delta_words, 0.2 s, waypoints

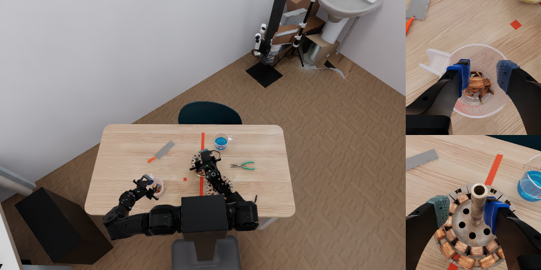R -34 1199 523, -28 58 76, 94 1 34, 39. L -287 1257 398, 46 63 62, 81 -1 -59, 31. Camera 1370, -2 88 48, 100 2 0

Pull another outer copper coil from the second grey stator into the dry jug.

R right 7 up 2 away 4 ccw 9 open 1 L right 26 up 8 away 12 cw 3 open 1
